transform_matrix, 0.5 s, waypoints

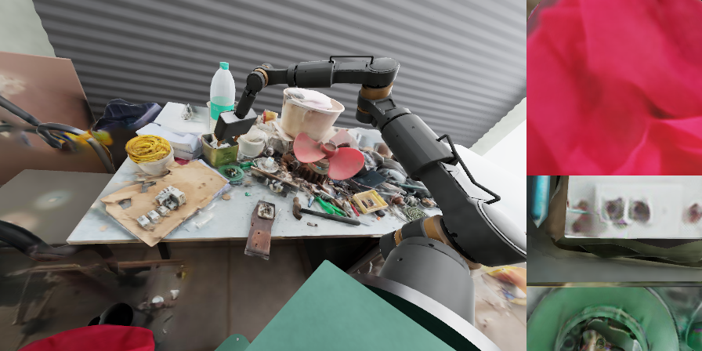R 704 -408 133, 40 -1 -92, 5 -100 3, 72. L 470 418 -344, 58 0 -81, 4 -100 3, 72. Base. Head -42 45. Camera 178 -33 511, 49 -61 -63, -65 -73 20
right matrix: 0.915 0.055 0.399 0.704 0.063 -0.998 -0.007 -0.408 0.398 0.031 -0.917 0.133; gripper: 0.072
left matrix: 0.813 0.041 0.581 0.470 0.049 -0.999 0.002 0.418 0.581 0.026 -0.814 -0.344; gripper: 0.072
base: 0.000 0.000 0.000
head: -0.740 0.780

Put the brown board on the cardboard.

right matrix: 0.868 0.475 0.141 0.534 0.477 -0.879 0.026 -0.372 0.137 0.045 -0.990 0.095
left matrix: 0.813 0.041 0.581 0.470 0.049 -0.999 0.003 0.419 0.581 0.026 -0.814 -0.344
head: -0.739 0.778
